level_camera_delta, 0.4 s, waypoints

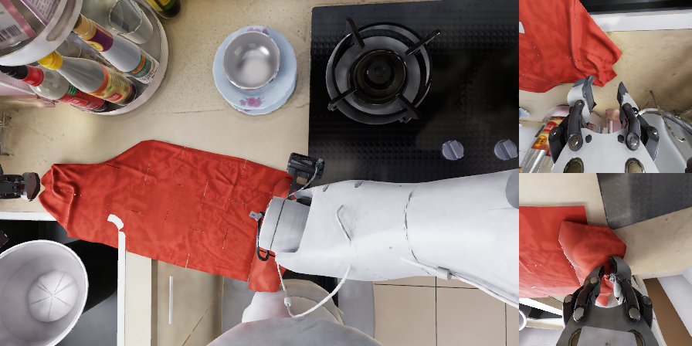R 2 686 -78, 0 100 -1, 97 -1 -25, 8. L -612 627 -15, 9 100 1, -100 9 3, 38. Camera 700, -12 99 2, 99 12 0

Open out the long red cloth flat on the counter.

R500500500500500500492 L489547495500507518502
